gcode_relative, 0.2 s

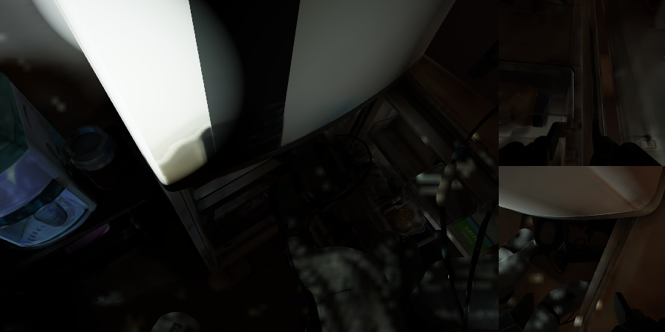R 276 -456 499, -14 64 -75, 42 -65 -63, 89. L 373 -355 153, 16 -70 -69, 98 21 1, 42. Camera 16 62 906, 46 -16 -87, -33 -95 0

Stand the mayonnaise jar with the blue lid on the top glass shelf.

T1 G91 G1 X0.0 Y0.0 Z0.0 A0.0 B0.0 C0.0 S89.2
T2 G91 G1 X-19.5 Y14.6 Z6.6 A-4.6 B-1.2 C-2.7 S37.9
